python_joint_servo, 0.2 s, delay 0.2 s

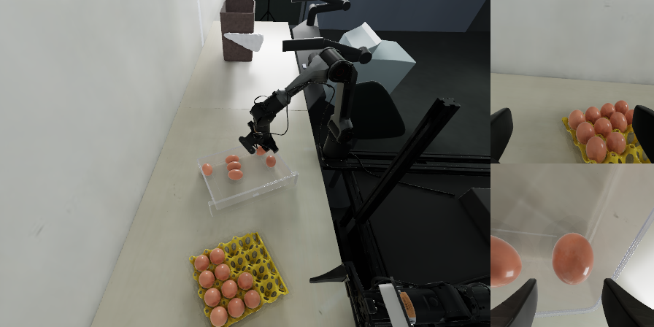R joints 15 105 -59 -21 59 -14, 288 -299 73, -8 -35 -93, 65 -73 22, 50. L joints 6 1 1 -2 10 -3, 185 309 224, 99 8 -12, 9 -99 5, 98. Camera 330 399 736, 3 -66 -75, -100 -5 0
right.servo_j([0.263, 1.831, -1.031, -0.362, 1.036, -0.241])
right.gripper.move(0.050)
left.servo_j([0.106, 0.020, 0.011, -0.026, 0.172, -0.044])
left.gripper.move(0.098)

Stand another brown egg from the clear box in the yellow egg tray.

right.servo_j([0.217, 1.843, -0.949, -0.364, 0.863, -0.146])
